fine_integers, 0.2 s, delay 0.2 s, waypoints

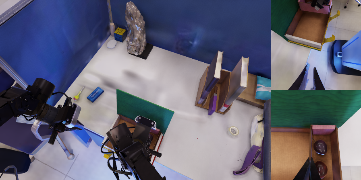R 343 -59 81, 52 -13 -84, -18 -98 4, 3. L 321 174 133, 6 -70 -72, -100 -9 1, 13. Camera 166 -77 747, 50 13 -86, 24 -97 0
34292,-5907,8129,29237,-2511,8475,260,32092,17410,13271,18562,-16962,7491,1306

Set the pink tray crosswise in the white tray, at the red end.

34226,-5739,5636,28770,-2428,9955,0,32059,17410,13213,18579,-16945,7478,1426
